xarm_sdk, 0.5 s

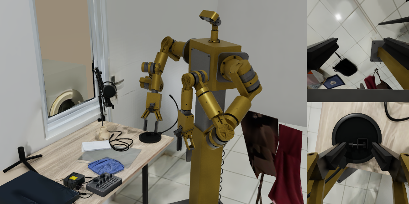R 355 19 43, 22 26 -94, 78 -63 0, 57. L 353 472 105, 1 -2 -100, -1 -100 2, 91. Camera 947 1674 865, -33 -88 -34, -94 35 0
right.set_servo_cartesian([355.4, 19.0, 43.4, 179.7, -20.0, 51.0])
right.set_gripper_position(528)
left.set_servo_cartesian([353.5, 472.1, 105.3, 178.9, -0.7, -0.4])
left.set_gripper_position(850)

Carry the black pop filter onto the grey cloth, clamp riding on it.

right.set_servo_cartesian([290.4, 0.0, 58.4, 184.9, -23.1, 23.1])
right.set_gripper_position(335)
left.set_servo_cartesian([353.7, 472.1, 105.3, 179.0, -0.7, -0.3])
